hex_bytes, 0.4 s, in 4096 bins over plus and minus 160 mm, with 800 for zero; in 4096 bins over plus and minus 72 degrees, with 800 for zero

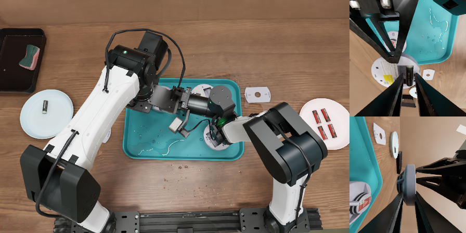R -50 665 292, -96 2 26, -5 -99 -11, 23. L -95 642 274, -7 99 14, -26 12 -96, 23. Camera 809, -1 94 33, 100 1 0

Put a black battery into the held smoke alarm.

7FF804800800800800FFF7D88077B6808894801C13
